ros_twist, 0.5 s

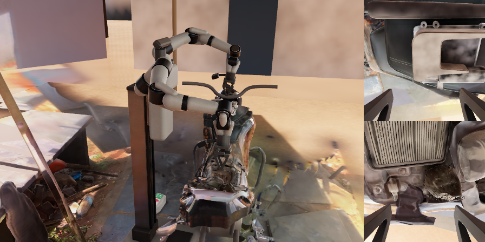R 456 -404 1016, 3 -26 -97, -7 96 -26, 66. L 355 292 1157, -13 14 -98, -5 99 15, 71. Base. Camera 662 -1639 1674, -28 90 -34, 95 30 0

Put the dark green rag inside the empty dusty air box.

right_twist: {linear: {x: 0.019, y: 0.042, z: -0.006}, angular: {x: 0.11, y: 0.05, z: -0.01}}
right_gripper: {position: 0.067}
left_twist: {linear: {x: 0.000, y: 0.000, z: 0.000}, angular: {x: 0.00, y: 0.00, z: 0.00}}
left_gripper: {position: 0.072}
cmd_vel: {linear: {x: 0.000, y: 0.000}, angular: {z: 0.000}}
